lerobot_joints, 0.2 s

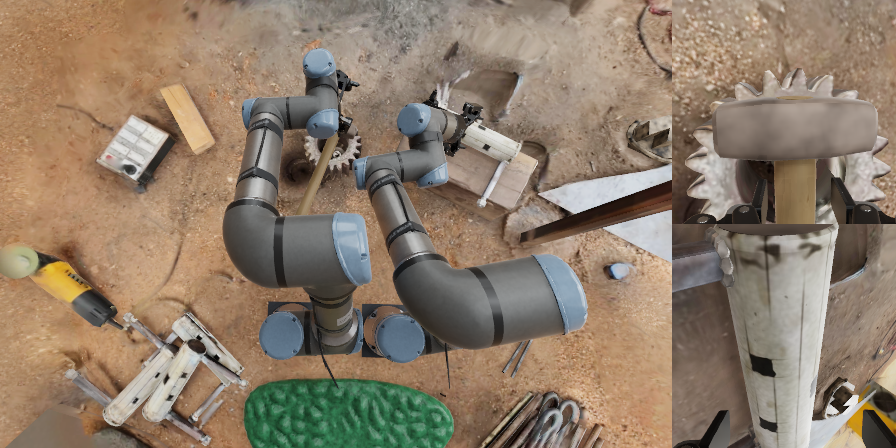R joints -79 -101 -115 -45 41 -43, 579 -374 234, 25 -71 -65, 66 -36 65, 88. L joints -86 -113 -93 -66 85 24, 619 36 155, -2 -9 -100, -35 -93 9, 47. Camera 98 3 1133, 21 2 -98, 2 -100 -1
{"right_j1.pos": -78.6, "right_j2.pos": -100.5, "right_j3.pos": -115.2, "right_j4.pos": -44.9, "right_j5.pos": 41.3, "right_j6.pos": -42.9, "right_grip.pos": 100, "left_j1.pos": -86.1, "left_j2.pos": -112.5, "left_j3.pos": -93.5, "left_j4.pos": -65.5, "left_j5.pos": 85.0, "left_j6.pos": 24.3, "left_grip.pos": 54}

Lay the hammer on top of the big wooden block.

{"right_j1.pos": -80.4, "right_j2.pos": -104.8, "right_j3.pos": -115.5, "right_j4.pos": -38.5, "right_j5.pos": 41.7, "right_j6.pos": -45.5, "right_grip.pos": 100, "left_j1.pos": -86.2, "left_j2.pos": -113.8, "left_j3.pos": -95.7, "left_j4.pos": -61.8, "left_j5.pos": 84.6, "left_j6.pos": 24.3, "left_grip.pos": 55}
